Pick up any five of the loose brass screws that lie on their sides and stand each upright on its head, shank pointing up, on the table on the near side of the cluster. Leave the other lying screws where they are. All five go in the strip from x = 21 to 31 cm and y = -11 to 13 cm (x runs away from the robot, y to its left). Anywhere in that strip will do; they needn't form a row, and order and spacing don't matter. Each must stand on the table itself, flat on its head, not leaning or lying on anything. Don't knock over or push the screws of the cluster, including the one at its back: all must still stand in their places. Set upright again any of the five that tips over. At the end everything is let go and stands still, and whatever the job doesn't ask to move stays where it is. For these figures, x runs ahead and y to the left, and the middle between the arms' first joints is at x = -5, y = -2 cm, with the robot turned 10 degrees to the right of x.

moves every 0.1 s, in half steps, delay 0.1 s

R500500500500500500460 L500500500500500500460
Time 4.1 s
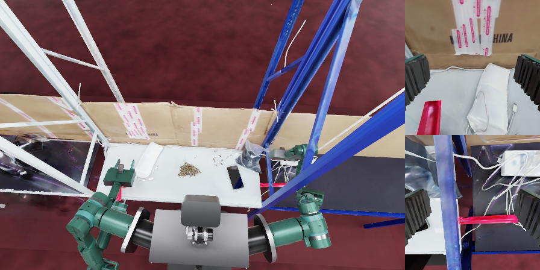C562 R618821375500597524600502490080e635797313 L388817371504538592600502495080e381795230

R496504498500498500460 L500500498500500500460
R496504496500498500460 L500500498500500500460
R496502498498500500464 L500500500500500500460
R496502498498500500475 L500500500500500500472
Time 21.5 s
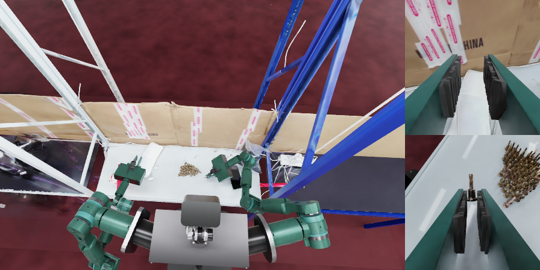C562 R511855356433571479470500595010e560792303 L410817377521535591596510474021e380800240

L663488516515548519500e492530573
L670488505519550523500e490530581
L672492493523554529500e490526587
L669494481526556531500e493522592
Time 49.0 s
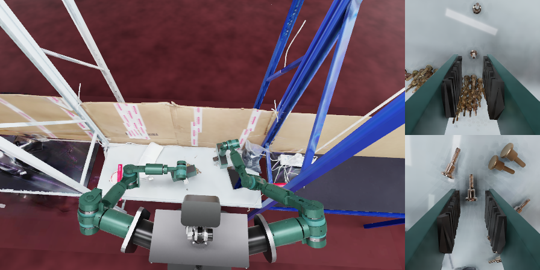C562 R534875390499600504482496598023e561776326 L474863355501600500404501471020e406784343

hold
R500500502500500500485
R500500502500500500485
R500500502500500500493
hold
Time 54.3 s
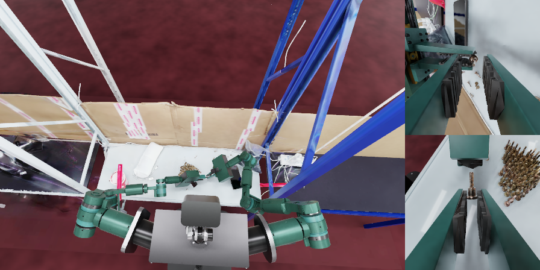C562 R512855356433571479472502596010e560792303 L505851355579557523446582482020e378803316

L504500502
hold
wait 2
L504502500
L508502500
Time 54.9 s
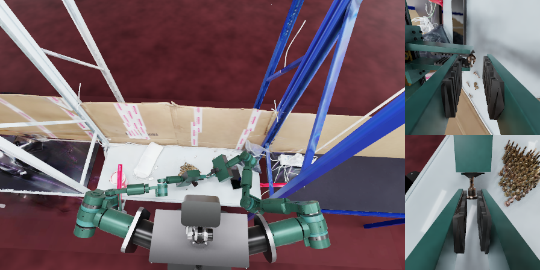C562 R512855356433571479472502596010e560792303 L506852355579557523445582482020e380803316

L508500500
L504502500
L502502500500500500486
L502500500500500498486
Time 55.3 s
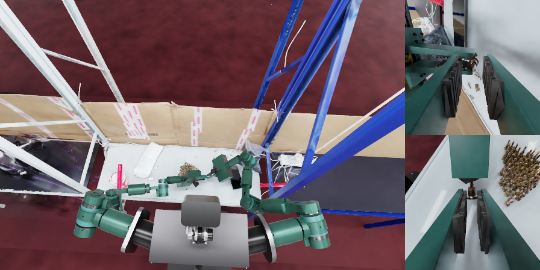C562 R512855356433571479472502596010e560792303 L507852355579557523446582483016e381803316

L500500500502500500495
hold
hold
hold
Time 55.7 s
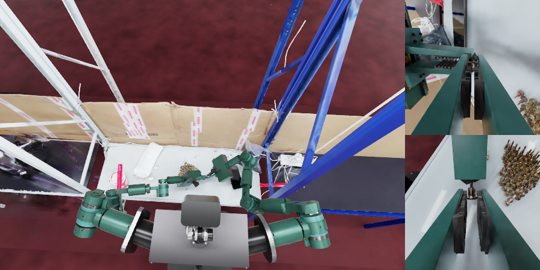C562 R512855356433571479472501596010e560792303 L507852355579557524446582483004e381803316

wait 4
R498500500500500500513
R498500500500500500513
R500500500500500500506
hold
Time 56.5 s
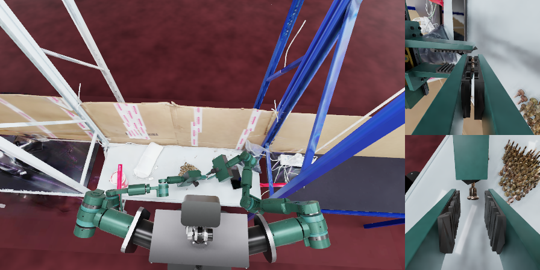C562 R512855356433571479472502596023e560792303 L507852355579557524446582483004e381803316

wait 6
L490496499
L482490495
L472492493496500508500
L463494490493500518500
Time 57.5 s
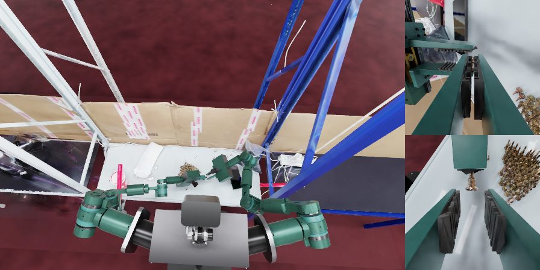C562 R512855356433571479472502596023e560792303 L505851354578558523445581483004e379802316

L453500490491500528500
L447504491492500532500
L443512491490500537500
L441522489488500541500
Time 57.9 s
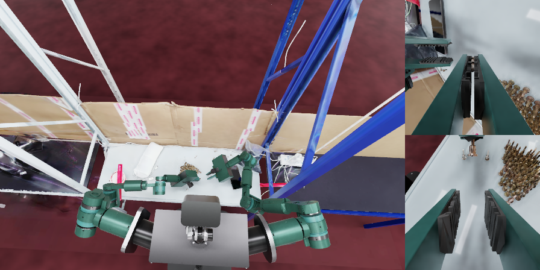C562 R512855356433571479472502596023e560792303 L493852351560578518426563477004e379798325

L443528489488500541500
L447534489488500541500
L456540492488500543500
L464542494488500543500
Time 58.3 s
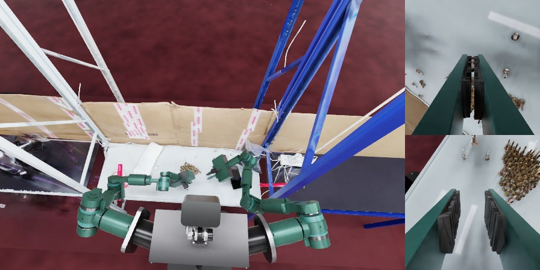C562 R512855356433571479472502596023e560792303 L482858349536593511412538473004e386794333

L476540493488500541500
L484538495488500541500
L492532496491502528500
L496528498493502518500
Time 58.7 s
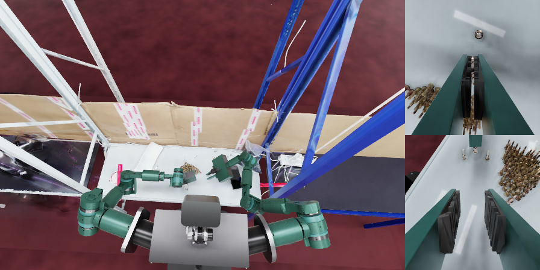C562 R512855356433571479472502596023e560792303 L476867348507600502405507470004e402790337

L496524498497500510500
L500518498
L500512500
L498508500
